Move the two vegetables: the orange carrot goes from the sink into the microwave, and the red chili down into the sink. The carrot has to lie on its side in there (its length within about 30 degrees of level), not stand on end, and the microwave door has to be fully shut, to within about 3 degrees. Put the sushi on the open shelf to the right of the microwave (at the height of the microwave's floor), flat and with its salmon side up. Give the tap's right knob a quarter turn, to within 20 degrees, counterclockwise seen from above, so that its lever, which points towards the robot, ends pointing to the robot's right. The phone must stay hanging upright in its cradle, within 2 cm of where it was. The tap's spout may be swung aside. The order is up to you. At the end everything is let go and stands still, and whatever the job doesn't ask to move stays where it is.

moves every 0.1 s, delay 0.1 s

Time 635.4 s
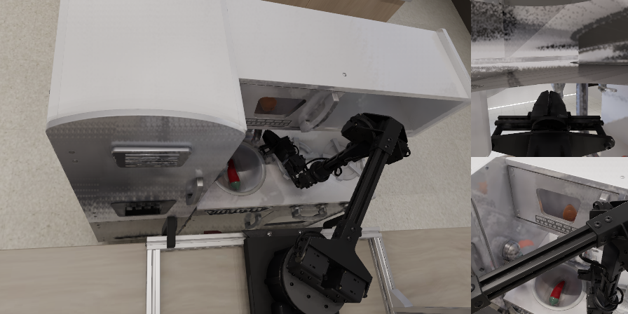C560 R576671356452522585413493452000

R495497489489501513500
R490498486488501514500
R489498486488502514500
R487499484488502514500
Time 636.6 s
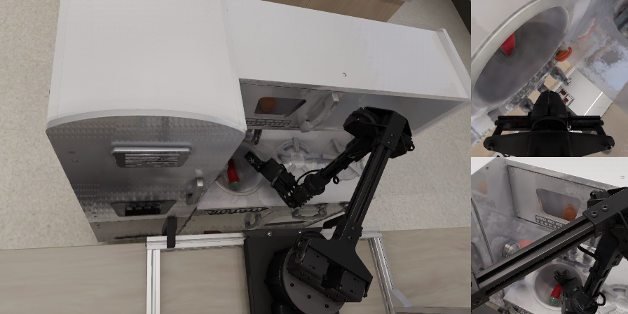C560 R561670337441533574437424484000

R481494495490504515500
R480494499490503515500
R479494501490503515500
R476494505492504515500
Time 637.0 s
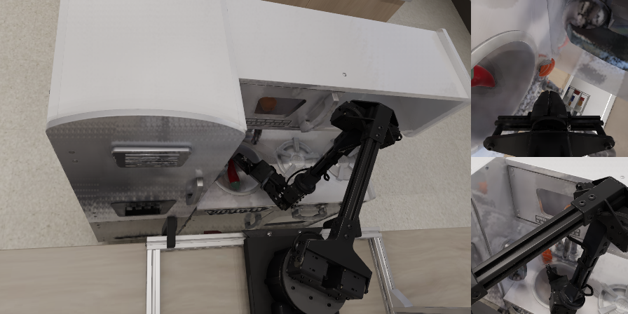C560 R553669335438532571455411501000

R474495509493504516500
R472497513495503514500
R473498517496503511500
R475497523499502508500
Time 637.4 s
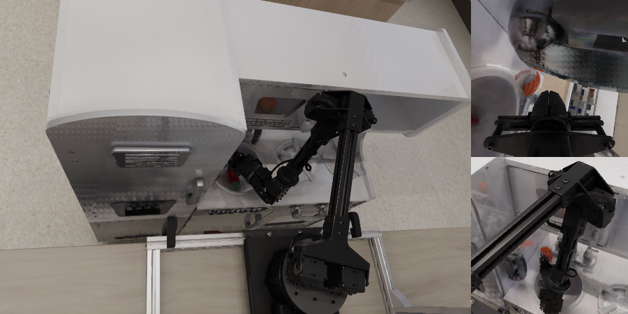C560 R543667339436527572476404515000

R477496526501502506500
R482495529501503503500
R487495527500503501500
R492495520
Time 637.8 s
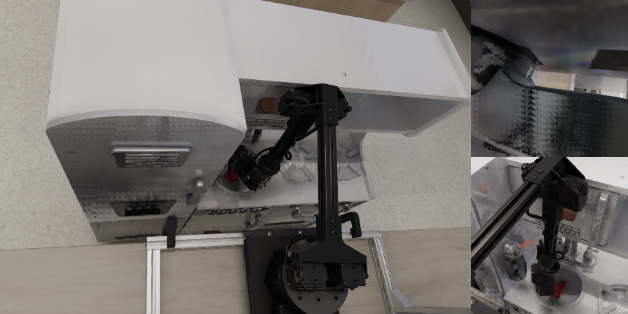C560 R535667347437525574484403519000

R493495519501503500500
R494498519500505499500
R493498517501504499500
R494498515501503500500
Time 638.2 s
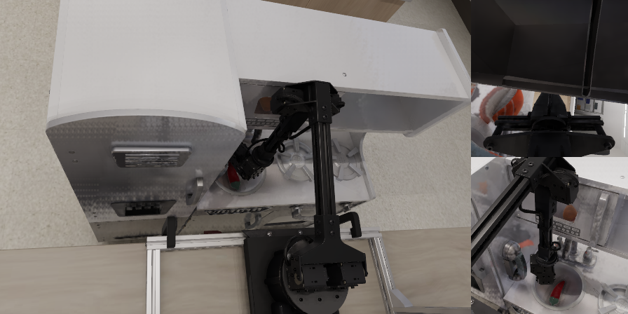C560 R533668353441527576484404521000

R497498511
R498498509501502500500
R498498510501502499500
R497498511501502499500
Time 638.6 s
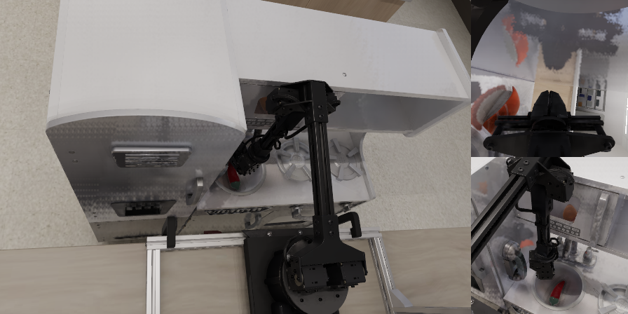C560 R532668356443528577484404523000

R497499511500503499500
R497498511
R498497508
R500497506
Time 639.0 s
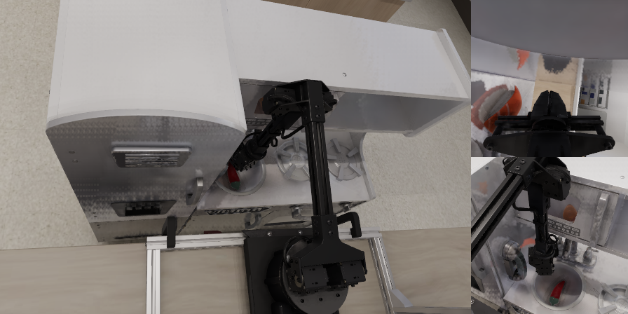C560 R531669359445530578483405525000

R500497504
R499497504
R500497504
R500497504
R500497503
R499498502
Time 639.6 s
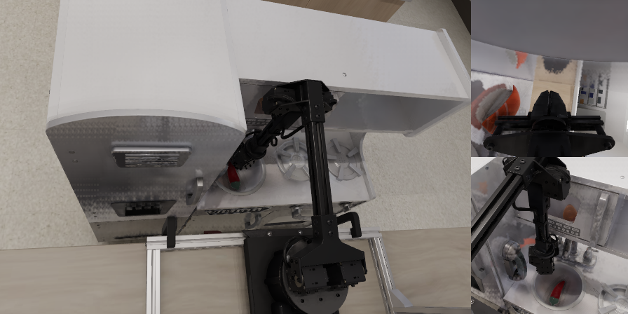C560 R531668359445529578483404524000

hold
hold
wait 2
R500500500500500500540
R500500500500500500540
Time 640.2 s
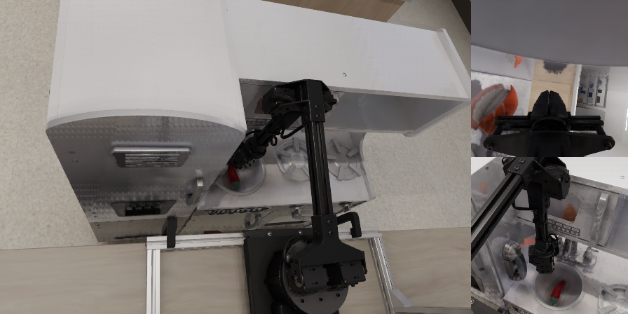C560 R531668360446529579483404523005

R500500500500500500540
R500500500500500500523
R500500500500500500509
hold
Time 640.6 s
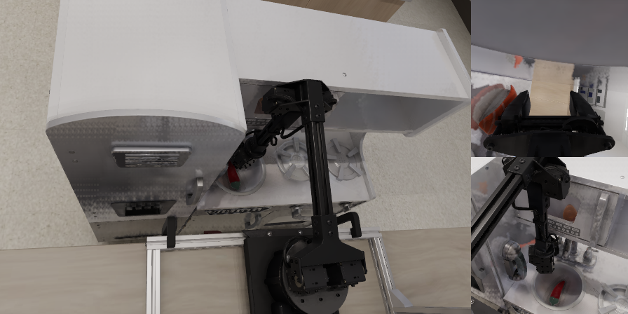C560 R531668360446529579483404523051

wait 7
R500501500499500499500
R501503499
R501504499498500499500
R501505499497500498500
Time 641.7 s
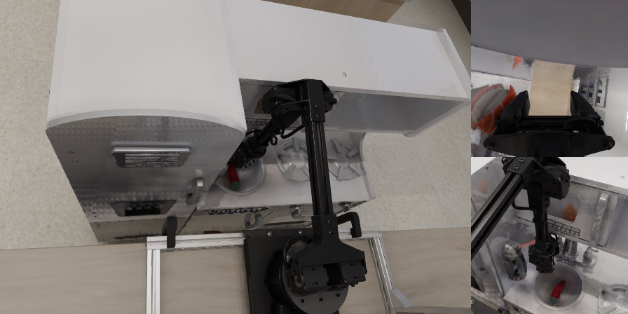C560 R531668360446529579483404524052

R501506498497500498500
R501505498497500498500
R502505498497500498500
R502506498496500498500
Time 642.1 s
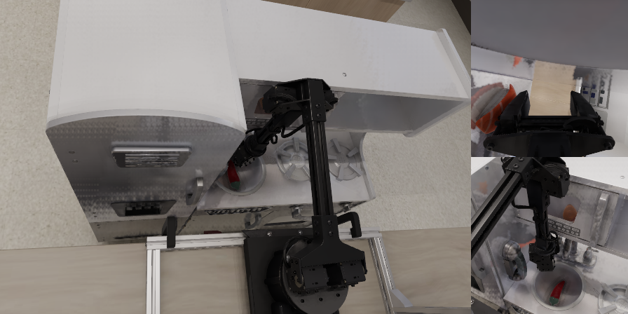C560 R531668361446532578481405525052

R502505498497500498500
R501504498
R501504498
R502504498
